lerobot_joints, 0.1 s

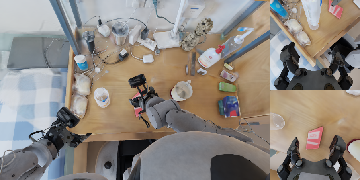R joints -66 -79 25 -108 -86 43 81, 305 57 63, 45 20 -87, 41 -91 0, 108. L joints 75 24 -5 -133 38 8 26, 175 318 137, 54 -45 -71, -64 -77 0, 112. Camera 139 182 834, 24 -12 -96, -3 -99 12
{"right_j1.pos": -66.4, "right_j2.pos": -78.6, "right_j3.pos": 25.4, "right_j4.pos": -107.9, "right_j5.pos": -86.3, "right_j6.pos": 43.3, "right_j7.pos": 81.4, "right_grip.pos": 89, "left_j1.pos": 74.8, "left_j2.pos": 23.7, "left_j3.pos": -5.4, "left_j4.pos": -133.2, "left_j5.pos": 37.7, "left_j6.pos": 7.7, "left_j7.pos": 25.6, "left_grip.pos": 93}

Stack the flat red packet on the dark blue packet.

{"right_j1.pos": -67.2, "right_j2.pos": -79.4, "right_j3.pos": 25.3, "right_j4.pos": -106.1, "right_j5.pos": -86.5, "right_j6.pos": 44.3, "right_j7.pos": 79.7, "right_grip.pos": 90, "left_j1.pos": 74.8, "left_j2.pos": 23.7, "left_j3.pos": -5.4, "left_j4.pos": -133.2, "left_j5.pos": 37.7, "left_j6.pos": 7.7, "left_j7.pos": 25.6, "left_grip.pos": 93}
